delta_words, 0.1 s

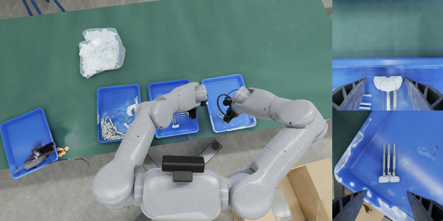R 342 1183 375, 0 100 0, 69 0 73, 52. L 131 1249 426, -1 100 1, 14 1 -99, 52. Camera 1268, 0 94 33, 100 0 0

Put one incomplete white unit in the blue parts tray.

R right 0 open 1 L right 2 down 3 near 3 tipnear 1 tipright 1 close 4
